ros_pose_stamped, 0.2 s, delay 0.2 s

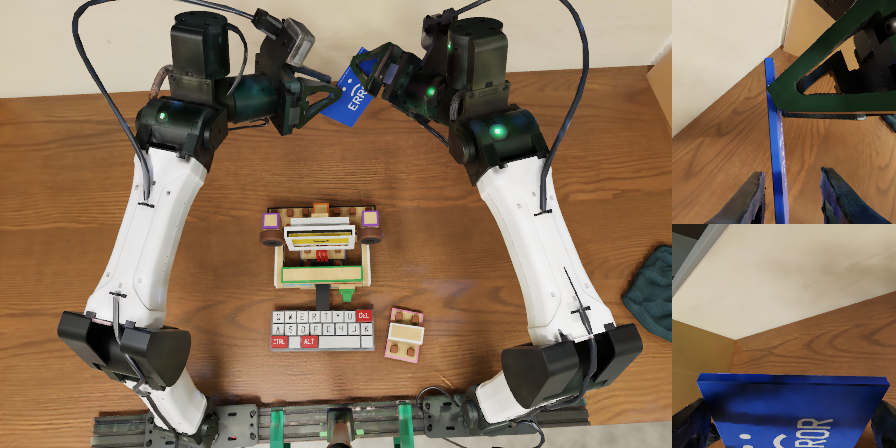R 478 -73 382, 68 60 -42, 12 -65 -75, 75. L 450 -5 392, 35 -88 -32, -87 -43 24, 29. Camera 48 -5 911, 35 0 -94, -4 -100 -1
right_pose: {position: {x: 0.4781, y: -0.0734, z: 0.3825}, orientation: {x: -0.835, y: 0.103, z: -0.359, w: 0.404}}
right_gripper: {position: 0.0754}
left_pose: {position: {x: 0.4496, y: -0.0051, z: 0.3921}, orientation: {x: 0.725, y: -0.370, z: 0.435, w: 0.385}}
left_gripper: {position: 0.0288}

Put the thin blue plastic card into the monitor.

right_pose: {position: {x: 0.4708, y: -0.0745, z: 0.3933}, orientation: {x: -0.830, y: 0.104, z: -0.365, w: 0.408}}
right_gripper: {position: 0.0352}
left_pose: {position: {x: 0.4587, y: -0.0150, z: 0.3743}, orientation: {x: 0.740, y: -0.355, z: 0.426, w: 0.382}}
left_gripper: {position: 0.0283}
